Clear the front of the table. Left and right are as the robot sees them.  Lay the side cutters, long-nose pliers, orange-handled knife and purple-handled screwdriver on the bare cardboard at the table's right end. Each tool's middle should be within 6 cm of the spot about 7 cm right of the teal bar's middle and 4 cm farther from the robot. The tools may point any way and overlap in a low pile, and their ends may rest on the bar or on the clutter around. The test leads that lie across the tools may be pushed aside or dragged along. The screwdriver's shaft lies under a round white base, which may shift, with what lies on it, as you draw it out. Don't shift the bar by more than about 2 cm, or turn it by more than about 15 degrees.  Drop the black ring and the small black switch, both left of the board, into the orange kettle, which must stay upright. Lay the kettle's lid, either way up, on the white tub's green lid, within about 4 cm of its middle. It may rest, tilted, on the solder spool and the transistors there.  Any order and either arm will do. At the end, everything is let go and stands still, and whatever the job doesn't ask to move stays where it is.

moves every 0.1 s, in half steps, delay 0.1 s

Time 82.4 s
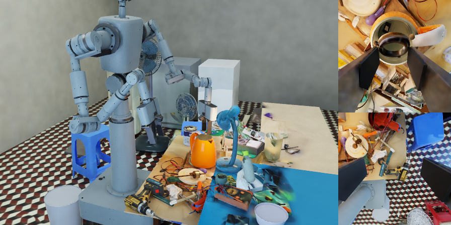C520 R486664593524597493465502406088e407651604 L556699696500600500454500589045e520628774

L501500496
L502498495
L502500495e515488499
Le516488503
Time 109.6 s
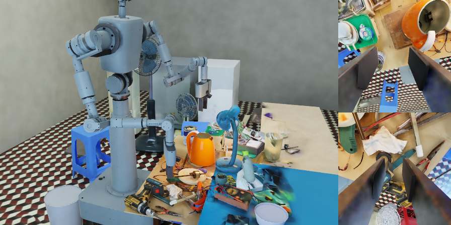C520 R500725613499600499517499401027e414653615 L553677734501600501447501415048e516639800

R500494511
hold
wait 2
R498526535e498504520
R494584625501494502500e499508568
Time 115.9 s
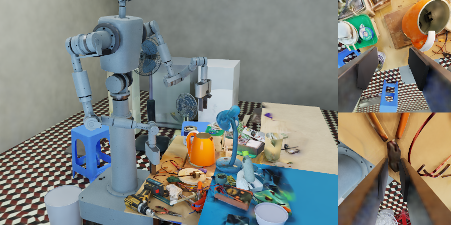C520 R474758670500600500540500408018e396656637 L553677734501600501447501415048e516639800

R475496483
R476492485
R478490485
R478488485
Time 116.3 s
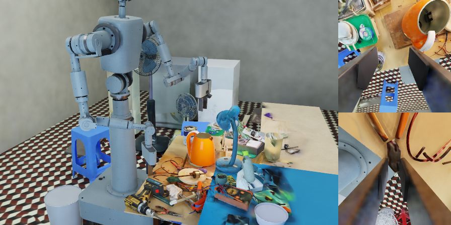C520 R470757667500600500540500408018e391656634 L553677734501600501447501415048e516639800

R478488485
R476490485
R483492489
R503462467501510502490
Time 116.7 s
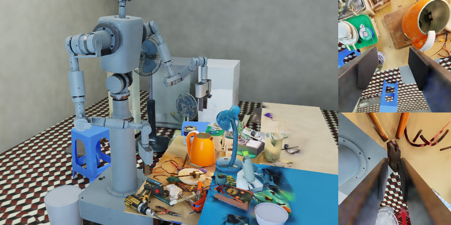C520 R465754664500600500540500408018e386656632 L553677734501600501447501415048e516639800

R520432442501520502490
R532428423499530498490
R537436413499538498490
R537438408500538500490
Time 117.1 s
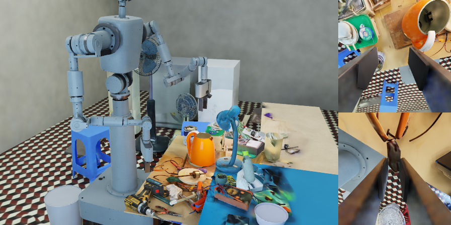C520 R468742652499600500524500403017e386655628 L553677734501600501447501415048e516639800

R538438410500538500490
R538438410499540498490
R538438410499538498490
R538438410500538500490
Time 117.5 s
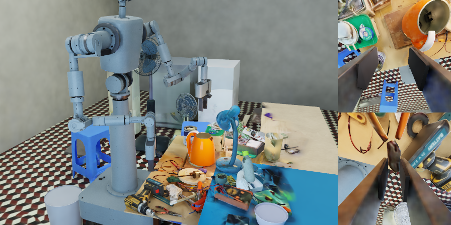C520 R476729633499600500495500400017e390655624 L553677734501600501447501415048e516639800

R538438410500538500490
R536442417499536498490
R533446425499532498490
R519470457500518500490
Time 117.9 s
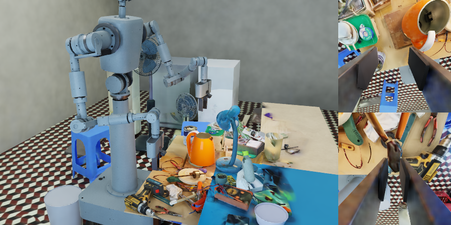C520 R483717615499600500468500405017e398655619 L553677734501600501447501415048e516639800

R508490487
hold
hold
hold
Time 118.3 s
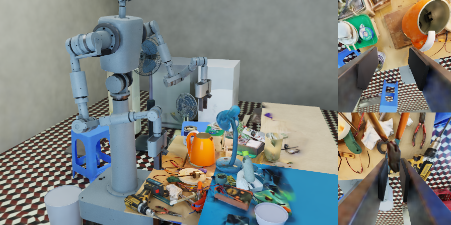C520 R486714611499600500463500407018e401655618 L553677734501600501447501415048e516639800

R502510493e497500499
R506538475500506500490e498500494
R507572453500512500490e497498491
R502598434500518500490e497498486
R492614424501520502490e498498484
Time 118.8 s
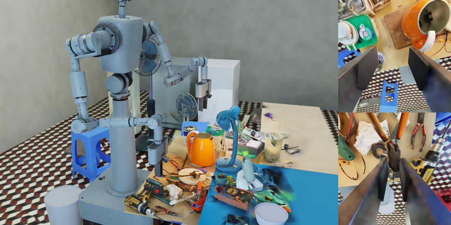C520 R487725605500600500458500409017e401654617 L553677734501600501447501415048e516639800

R481616424501520502490e500496483
R471604432501520502490e497498486
R472582444500516500490e498498488
R480550467500508500490e497498492
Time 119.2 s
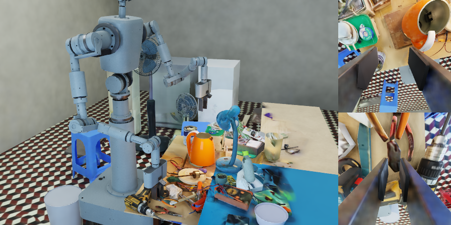C520 R483748590499600500445500417017e400654614 L553677734501600501447501415048e516639800

R489520487e501500497
R499504498
hold
hold
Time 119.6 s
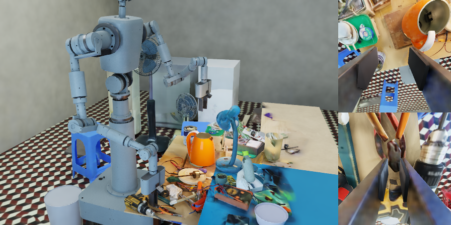C520 R481752587499600501443500418017e400654613 L553677734501600501447501415048e516639800

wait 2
R500502500
R500504500
R500506500
R500506500
R500506500
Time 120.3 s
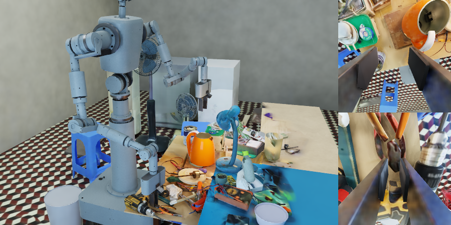C520 R481753586499600500443500418018e400654613 L553677734501600501447501415048e516639800

R500506500
R500504500
R500504500
R498506501
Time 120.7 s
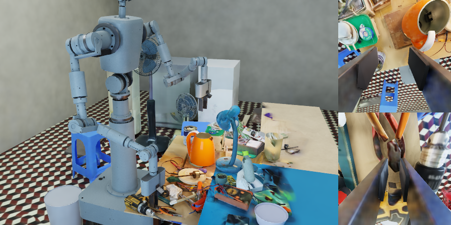C520 R481754586499600500442500418018e401654613 L553677734501600501447501415048e516639800

R500506500
R500504500
R500504500
R500506500
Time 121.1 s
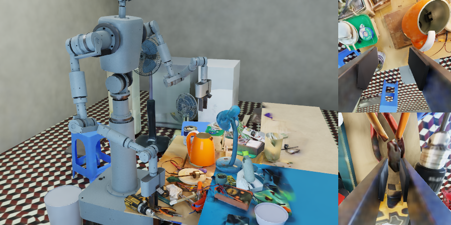C520 R481755586499600500442500418018e401654613 L553677734501600501447501415048e516639800

R500504500
hold
hold
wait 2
R500500500500500500514
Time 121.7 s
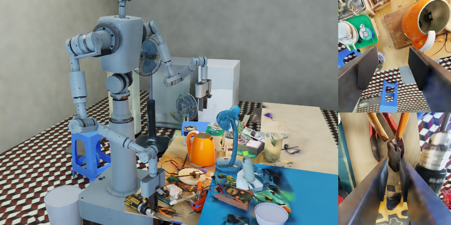C520 R481755586499600500442500418018e401654613 L553677734501600501447501415048e516639800

R498500501500500500509
hold
hold
hold
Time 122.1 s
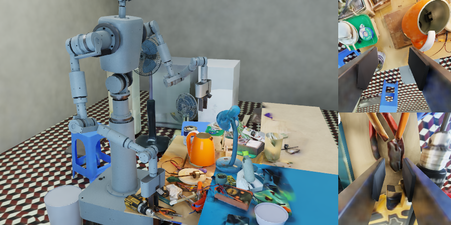C520 R481755586499600500442500418027e401654613 L553677734501600501447501415048e516639800

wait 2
R504476501
R510450503
R515434531500486500500
R518426557500476500500
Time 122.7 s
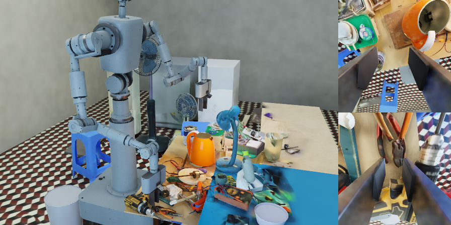C520 R482748587499600500444500417026e400654613 L553677734501600501447501415048e516639800

R518426570499468498500
R518428574499464498500
R516428575500464500500
R518428574500462500500
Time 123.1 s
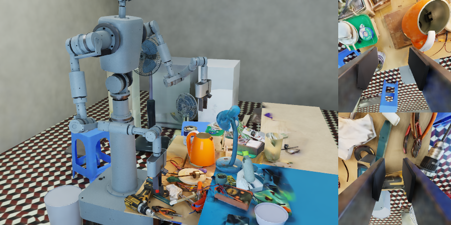C520 R485733601499600500465499406026e400654614 L553677734501600501447501415048e516639800

R520434569499466498500
R518438564499470498500
R511464536500482500500
R503490509
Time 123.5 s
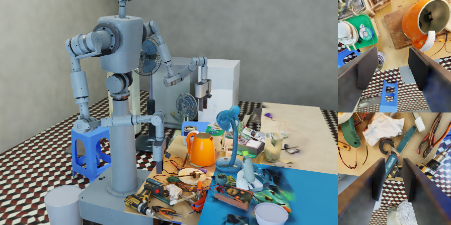C520 R488720615499600500488500401026e402654616 L553677734501600501447501415048e516639800

hold
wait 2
R505506507500496500500e501500504
R512520528502484499500e509500507
R521538552503466501500e518502515
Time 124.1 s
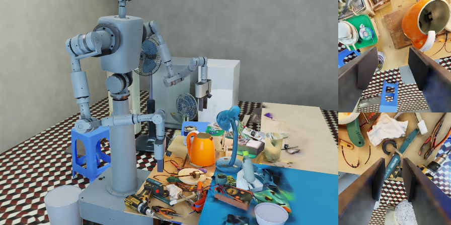C520 R489720616499600500492500400026e404654616 L553677734501600501447501415048e516639800

R527554575503452501500e527502522
R531564593504442499500e533500527
R530570602504436499500e537500527
R526570603502432499500e542498530
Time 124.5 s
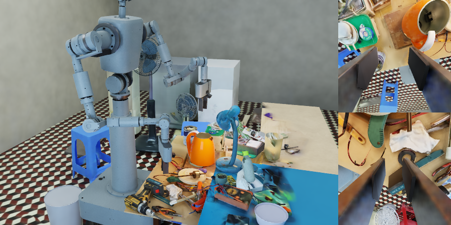C520 R494730630499600501524502403026e408655620 L553677734501600501447501415048e516639800

R521570601500430500500e543496531
R516566592497432499500e540496530
R510558577497438499500e537494527
R506548559497448499500e529494522
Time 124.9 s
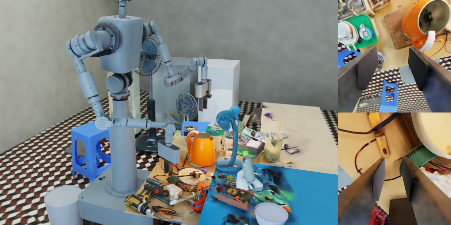C520 R499747652499600501573501432026e417654627 L553677734501600501447501415048e516639800

R506536540497462499500e523496517
R502520523497478499500e514498510
R501506510498492501500e506498504
hold
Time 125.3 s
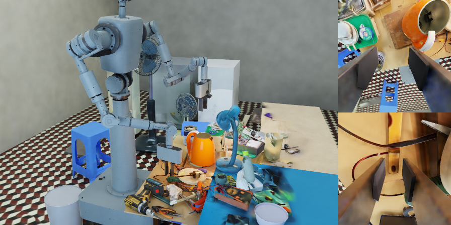C520 R500754660500600499587500451026e421653630 L553677734501600501447501415048e516639800

hold
hold
hold
R500504500
R500510500500502500500
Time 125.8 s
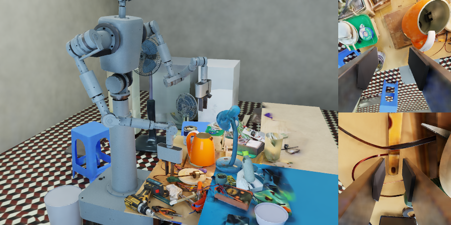C520 R500754660499600499587500451026e422653630 L553677734501600501447501415048e516639800

R498510501
R500508500
R500506500
R500506500500502500500
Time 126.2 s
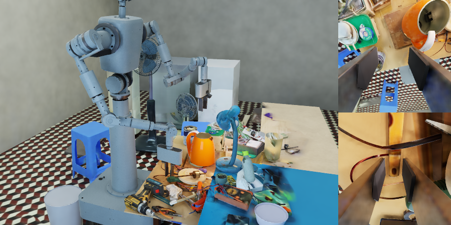C520 R500756660499600499587500451026e422653630 L553677734501600501447501415048e516639800

R501506502
R500504500
R500504500
R501504502
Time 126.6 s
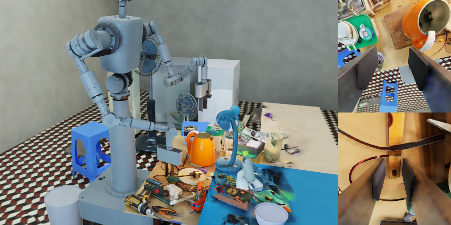C520 R500757660499600499587500450026e422653631 L553677734501600501447501415048e516639800

R500504500500502500500
R500504500
R500506500
R501506502
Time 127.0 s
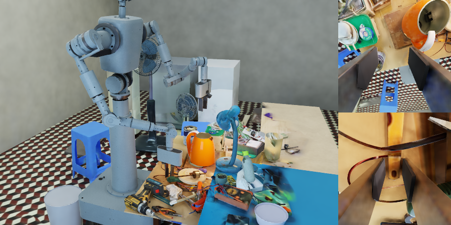C520 R500757660499600499587500450026e422653631 L553677734501600501447501415048e516639800

R501504502
R500504500500502500500
R500504500
R500506500
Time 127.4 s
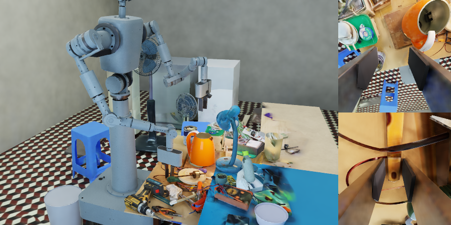C520 R500759660499600499586500449026e423653631 L553677734501600501447501415048e516639800

hold
hold
hold
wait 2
R500498500500502500474
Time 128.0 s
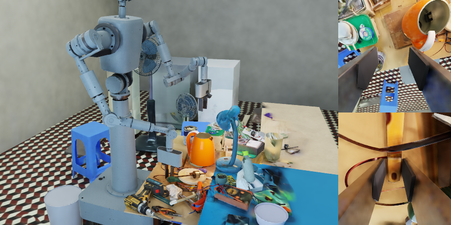C520 R500759660499600499586500449026e423653631 L553677734501600501447501415048e516639800

R500496500500502500474
R501498502500500500481
R500498500500500500482
R500500500500500500482
hold
R489498504500508500490
R477498506500516500490
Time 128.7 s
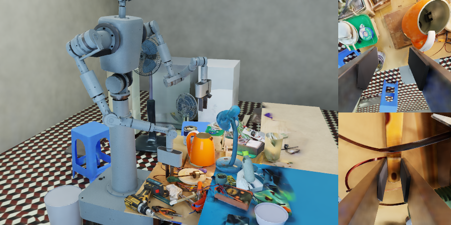C520 R500759660499600499585500448019e422653632 L553677734501600501447501415048e516639800

R471498508500520500490
R479498507500514500490
R478500499500510500490
R475500490500510500490
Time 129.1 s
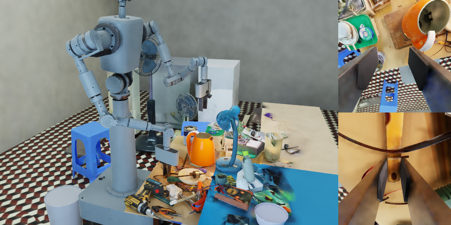C520 R496758663500600499579500439019e417654633 L553677734501600501447501415048e516639800

R472502487500510500490
R474500486500510500490
R472500487500510500490
R474500488500510500490
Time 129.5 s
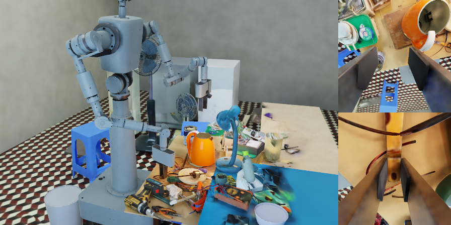C520 R491758661500600500574500433019e412655632 L553677734501600501447501415048e516639800

R474502488500508500490
R476502485500508500490
R476500485500510500490
R476500485500510500490
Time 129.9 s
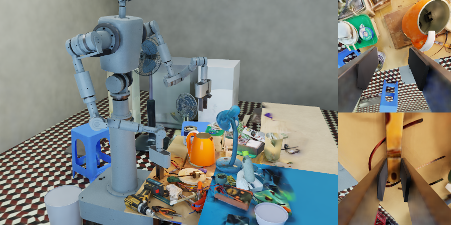C520 R485758658500600500570500428019e406656630 L553677734501600501447501415048e516639800

R474500486500510500490
R473500484500510500490
R473502484500508500490
R476502485500508500490
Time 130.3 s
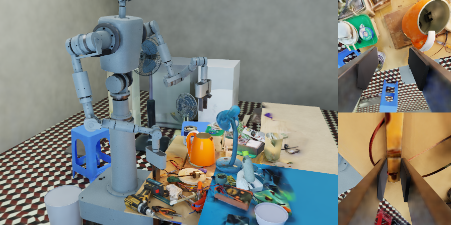C520 R480758655500600500564500423019e400656629 L553677734501600501447501415048e516639800

R481500490501506502490
R483500489500506500490
R480500486500508500490
R475500483500508500490
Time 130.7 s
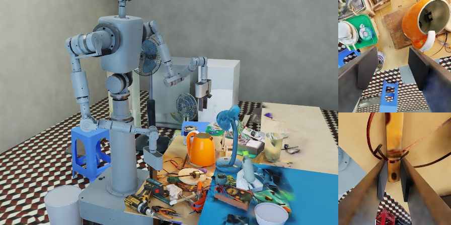C520 R476758652500600500560500420019e396656627 L553677734501600501447501415048e516639800

R477500483500508500490
R475502483500508500490
R475502483500508500490
R475500483500508500490
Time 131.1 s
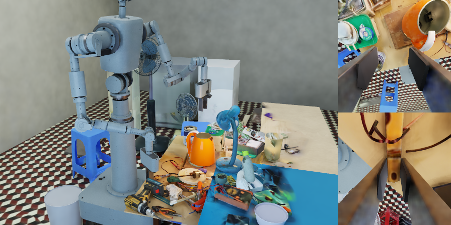C520 R471758649499600499555500417019e390656626 L553677734501600501447501415048e516639800

R480500486500508500490
R479468484500512500490
R475434483500516500490
R491416474500522500490
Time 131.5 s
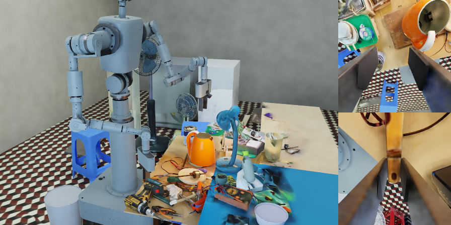C520 R467753646500600500548500412019e385655624 L553677734501600501447501415048e516639800

R506410464500528500490
R522416448499532498490
R525426434499534498490
R527430427500534500490
